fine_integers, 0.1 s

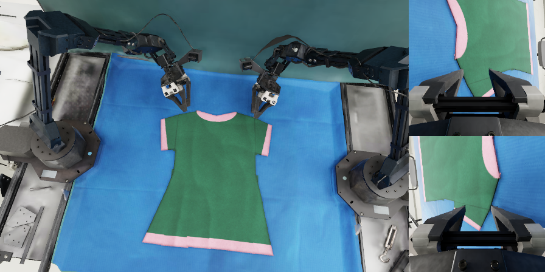R 201 -115 39, -66 30 -69, 74 7 -67, 47. L 195 115 55, -59 -51 -62, -76 10 64, 46. Camera -258 20 852, 40 3 -92, 11 -99 2
20114,-11531,3904,-17115,-16322,3754,4661,19471,11513,5483,16689,-15051,-1385,4636

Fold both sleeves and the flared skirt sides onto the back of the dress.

19700,-11996,5059,-16073,-18255,3223,4720,15701,12761,6324,15353,-17316,-1354,4724
